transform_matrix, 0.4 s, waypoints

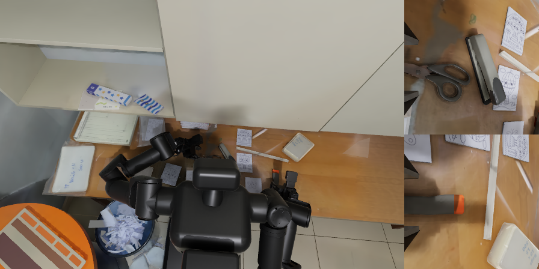R 206 -375 73, 63 -3 -78, -6 -100 -1, 58. L 359 64 73, 14 -61 -78, -98 -20 -2, 58. Camera -176 37 1209, 51 2 -86, 7 -100 2
right matrix: 0.775 -0.063 0.629 0.206 -0.056 -0.998 -0.032 -0.375 0.630 -0.010 -0.777 0.073; gripper: 0.058
left matrix: 0.148 -0.979 0.142 0.359 -0.763 -0.204 -0.613 0.064 0.629 -0.018 -0.777 0.073; gripper: 0.058

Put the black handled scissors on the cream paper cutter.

right matrix: 0.781 -0.068 0.621 0.204 -0.053 -0.998 -0.043 -0.380 0.622 0.001 -0.783 0.072
left matrix: 0.078 -0.994 0.072 0.360 -0.788 -0.105 -0.606 0.050 0.611 -0.010 -0.792 0.068; gripper: 0.050
